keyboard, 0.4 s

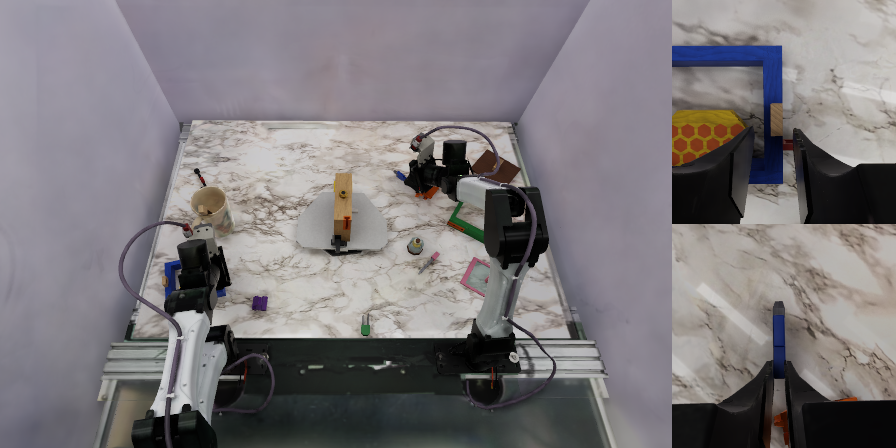R 226 911 676, -58 54 61, 73 2 68, 9. L -302 895 364, -17 71 69, 97 0 25, 31. Camera 951, 1 87 50, 100 -1 0

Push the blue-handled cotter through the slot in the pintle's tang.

R> a8 r40 s53 q8 l1 x9
